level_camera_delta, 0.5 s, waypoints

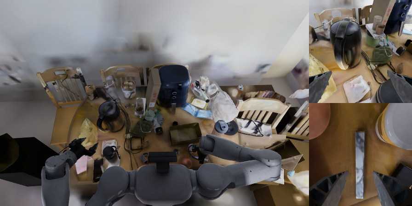R 286 1267 388, 0 100 0, 24 0 97, 35. L -388 994 395, 31 57 76, 93 -3 -36, 83. Camera 1300, -2 83 55, 100 2 0

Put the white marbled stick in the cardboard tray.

R500519498499500500501
